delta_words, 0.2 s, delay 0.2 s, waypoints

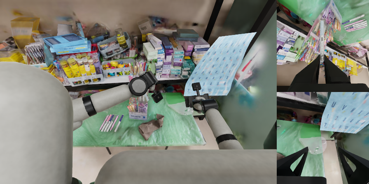R 353 611 527, 15 65 74, 98 -22 -1, 89. L 10 438 481, -20 77 60, -79 23 -57, 11. Base. Camera 781, -1 71 70, 100 2 0

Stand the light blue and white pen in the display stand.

R close 1 L right 29 up 11 away 43 tipaway 3 cw 6 tipleft 15 close 5 B500500500
